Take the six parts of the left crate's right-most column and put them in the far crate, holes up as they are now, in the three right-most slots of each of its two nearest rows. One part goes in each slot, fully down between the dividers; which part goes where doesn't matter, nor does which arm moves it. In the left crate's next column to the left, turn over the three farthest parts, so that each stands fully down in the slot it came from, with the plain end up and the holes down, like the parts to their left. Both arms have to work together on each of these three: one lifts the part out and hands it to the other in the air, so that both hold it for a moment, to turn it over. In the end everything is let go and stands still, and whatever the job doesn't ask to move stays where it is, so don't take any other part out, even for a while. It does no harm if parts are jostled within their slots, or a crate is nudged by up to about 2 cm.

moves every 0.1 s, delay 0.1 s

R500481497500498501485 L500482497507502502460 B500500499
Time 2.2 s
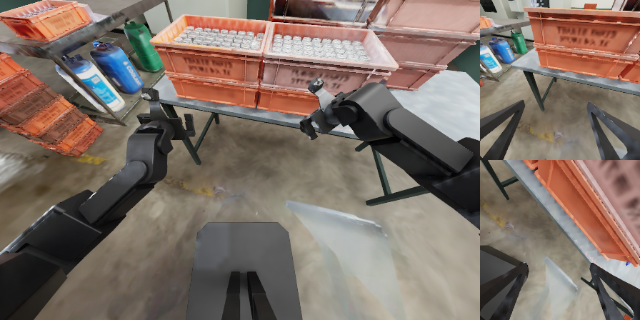C560 R564582336499582558580466549099e629555265 L448579338499534594600501500099e395581246

R498462493499494501485 L501463494513505504460
R499439494502492502492e515459507 L501451491517506505460
R501431495504493502500e516451507 L500446490519505505473
R503433494503492499500 L504446490518506505488
R499439492501491501500 L506446490518506505500
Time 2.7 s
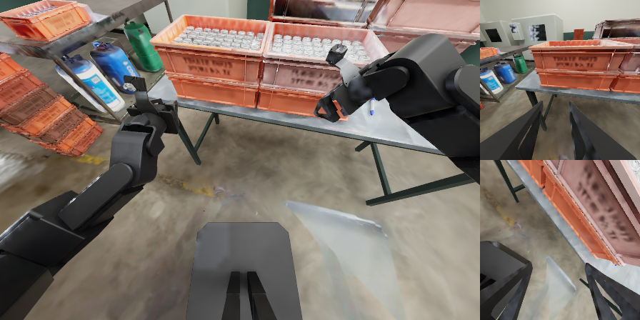C560 R564562333492583554577471557083e633542267 L449562336505512599599510494039e391577245

R500437495502492502500 L508442492520506505500
R505434496503494501500e512442496 L511442493520506504500
R508436497502494500500e510440493 L514445493519506505500
R507440498501494500500 L517446493519506505500
R509441502500495501500 L521448493520506505500
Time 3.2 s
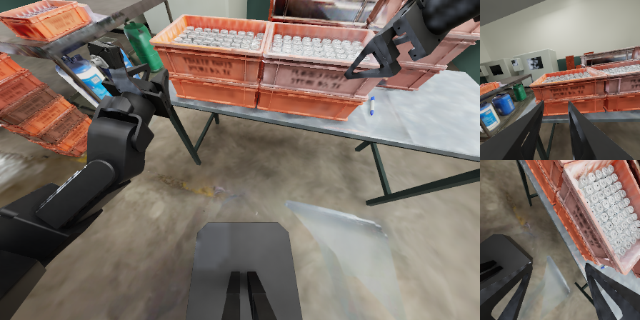C560 R563532329480583552568474568083e637519267 L455537333516482597597522488038e388572249

R509440503500495501500e501450489 L525451494519506505500
R512438505501497501500 L531456495518507504500
R513438505500497502500 L534457495518507504500
R511441505499496503500 L535463498517507504500
R511439507500496502500 L534467500516506504500
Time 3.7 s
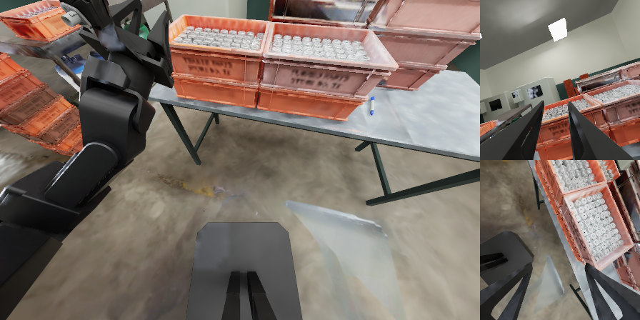C560 R565503328472583547559476577083e637497262 L467513330529453583593536489038e392570261

R508454507500497502500 L521483503508503502500
R503470507 L508495503
R500485504499498500500e493481497 L502501502
R498490503 L502501501
R497486502 L502501501
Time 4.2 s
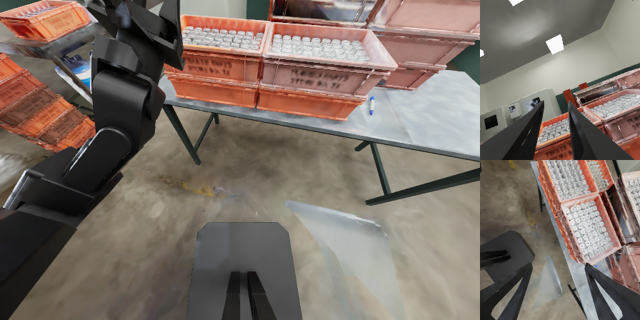C560 R570487329469583546557478579083e634483257 L474507330533445577591540490038e397570268

R496489502500498501500
R496490501e493482494
R497490501500498500500e492479491
R499489501
R497493502
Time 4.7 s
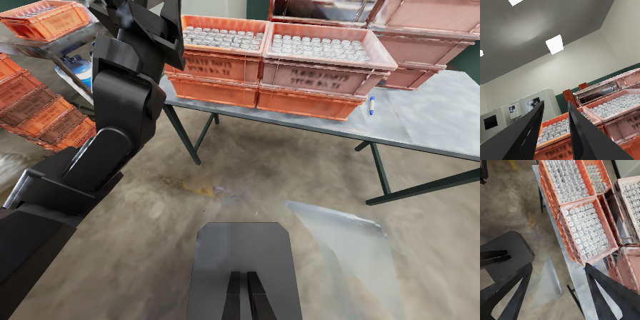C560 R570482329467583546555478580083e632477254 L474507330533445577591540489038e397569268

R496497501
R496498500e495491498
R496498500e495491498
R497497500
R495498501
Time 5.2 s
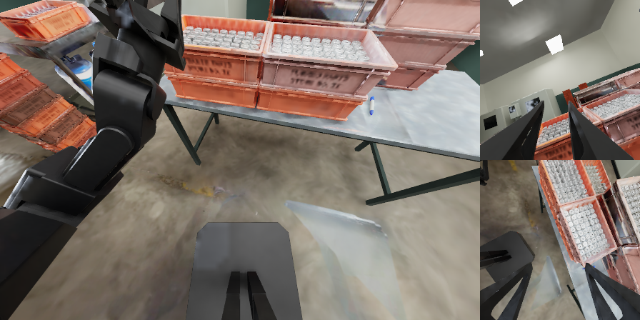C560 R570481330467583545556478580083e631475254 L474507330533445576591540489038e397569269

R496499501
hold
hold
hold
L502498499502501501500e500499501
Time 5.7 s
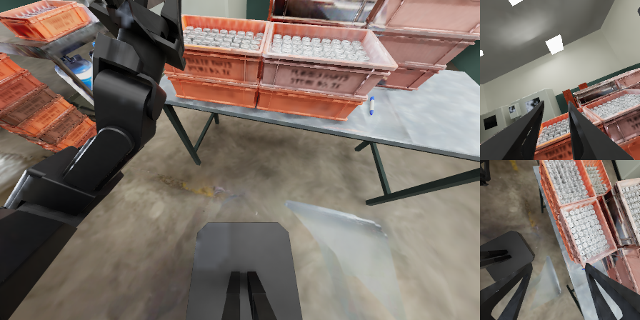C560 R569481330467583545555478581083e631474254 L475507330533445576591540489038e397569269

L507492497506502502500e501496506
L515483494511503503500e503491514
L525475490516505505500e506485523
L534470485521508507500e509479529
L541467480525509509500e510473533
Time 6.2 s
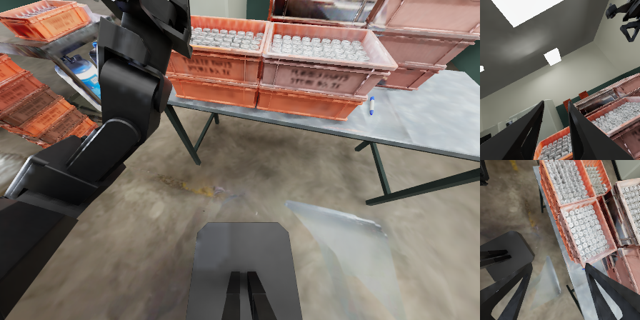C560 R569481330467583545555478581083e631474254 L482499327541434563588547492038e399564275

L547468474529510511500e512466537
L553471465532512513500e514458539
L556478459535513517500e515451538
L559488454538515520500e517443536
L557500453539515522500e519436532
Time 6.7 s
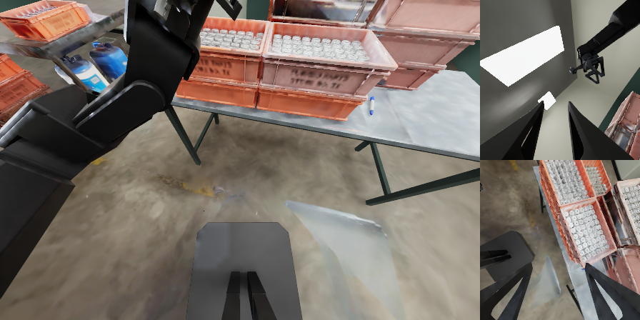C560 R569480330467583545555478581083e631474254 L508484308566425507574567508038e405544293

L554515455540515525500e520430527
L547528460541515528500e520426520
L538540470542514531500e521423512
L526549483541512534500e521421504
L513553499539510536500e521421495
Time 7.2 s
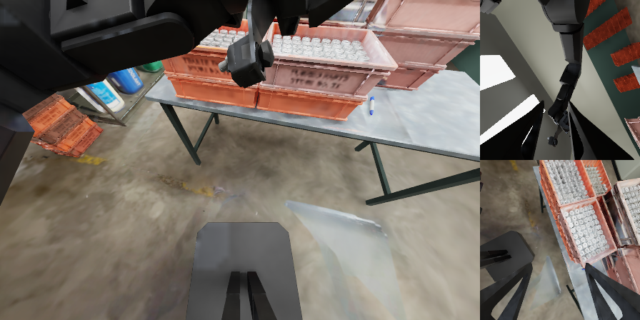C560 R569480330467583545555478581083e631474254 L531497285582485445545576547038e415509303

L499552514538507537500e521423487
L487546528536504538500e521427481
L475535537534502538500e520432475
L467523545531499536500e520438471
L461509547528497534500e518445468
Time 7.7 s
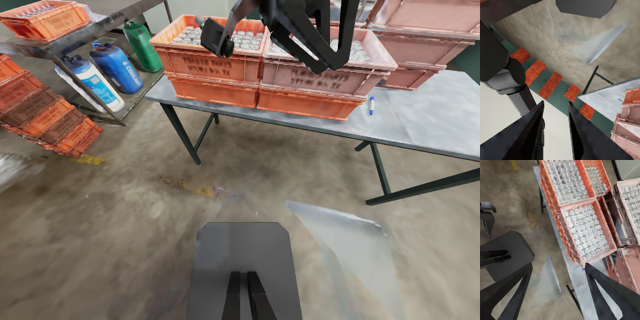C560 R569480330467583545555478581083e631474254 L525520294554571455508549587038e425473296

L457499547525494532500e516453467
L458489542522493528500e514460468
L460484535518493524500e512468471
L467482526514493519500e509476476
L475485519510494513500e507483482
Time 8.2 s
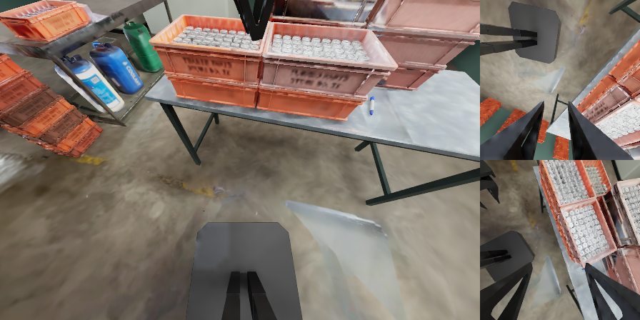C560 R569480330467583545555478581083e631474254 L504518313510599492484510598038e433451281

L486491510506497507500e504491489
L493497505503499504500e502497496
L498501501
hold
hold
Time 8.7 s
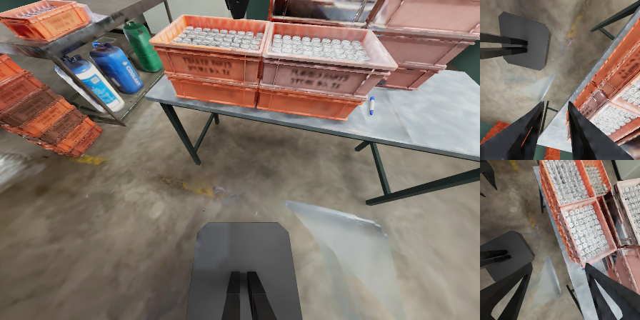C560 R569480330467583545555478581083e631474254 L499514317501600500480500598038e434447277

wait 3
B504502498
B509505496
B513507494
B517509493
B518510493
B519510493
B519510493
B519510492
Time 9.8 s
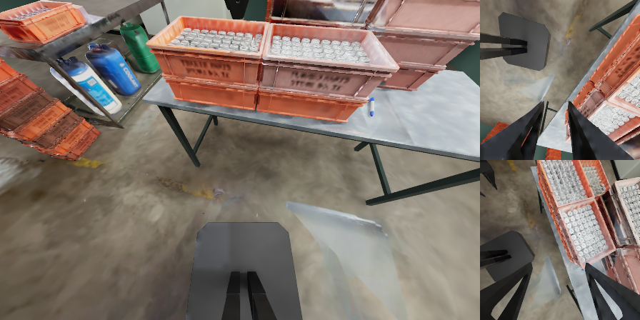C560 R571479334467583545555478581083e632473258 L500513321500600500480500598038e436446281

B519510492
B518510492
B518510492
B518510493
B518510493
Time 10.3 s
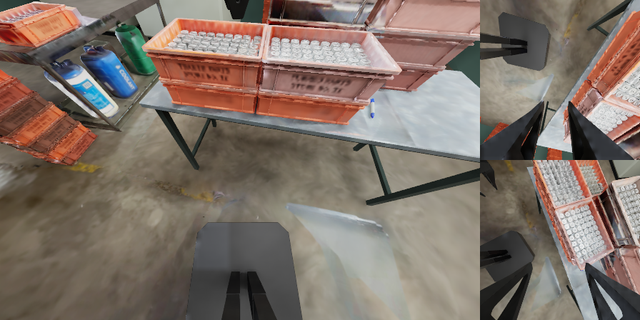C560 R568482330467583545555478580083e629476254 L498516318500600500480500598038e433449278

B518510493
B519510492
B519510492
B519510492
B519510492
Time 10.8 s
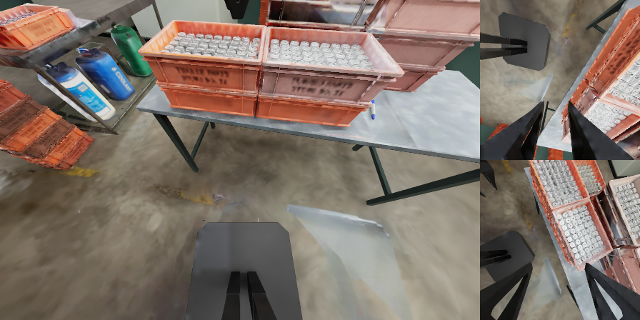C560 R567482330467583545554478581083e629475255 L497515317500600500479500598038e432448276

B518510493
B518510493
B518510493
B518510493
B518510492
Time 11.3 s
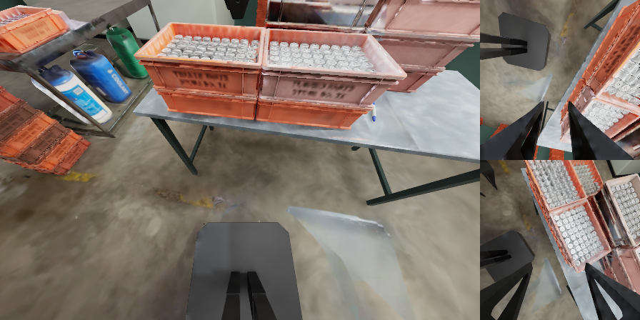C560 R568479332467583545554478581083e630473257 L498513319500600500479500598038e434446278

B519510492
B519510492
B519510492
B518510493
B518510493
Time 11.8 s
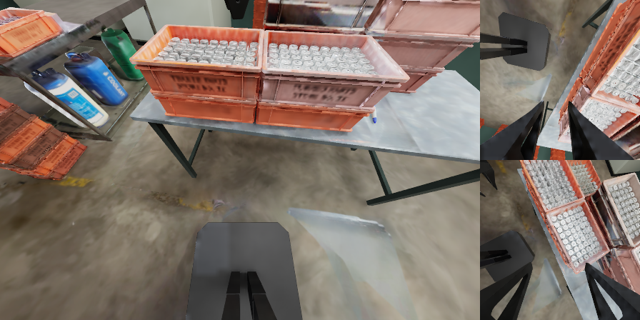C560 R564477331467583545555478581083e626470256 L494510319500600500480500598038e430443278

B518510493
B518510493
B518510492
B519510492
B519510492
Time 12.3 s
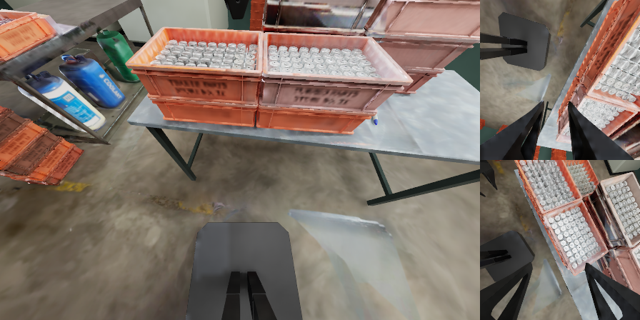C560 R568482331467583545555478581083e629476255 L498516318500600500480500598038e433449278

B519510492
B518510493
B518510493
B518510493
B518510493
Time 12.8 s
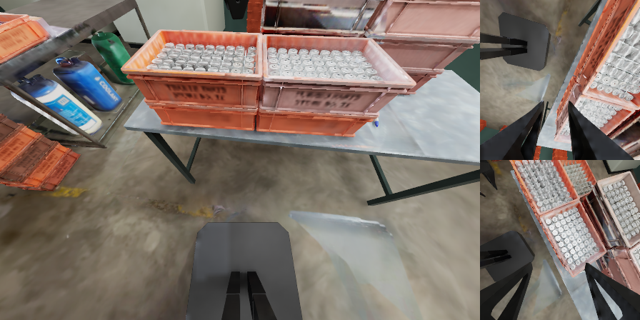C560 R568483333467583545555478581083e629476257 L498516321500600500480500598038e433449280

B518510492
B518510492
B518510492
B518510492
B519510493
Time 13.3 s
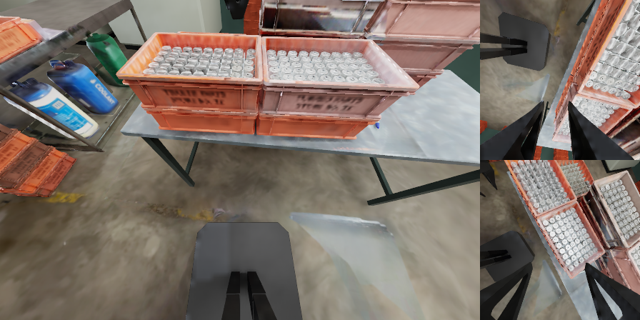C560 R568482333466583545554478581083e631475258 L498515319500600500479500598038e434448278

B519510493
B519510493
B518510492
B518510492
B518510492
